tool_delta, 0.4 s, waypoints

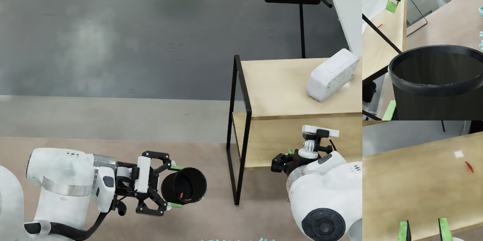R 276 854 726, 11 48 87, 99 1 -13, 32. L 3 893 661, 93 35 9, -9 47 -88, 80. Camera 1075, 0 71 70, 100 0 0

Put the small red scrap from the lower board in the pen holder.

R515574571484526506499 L500500500500500500460
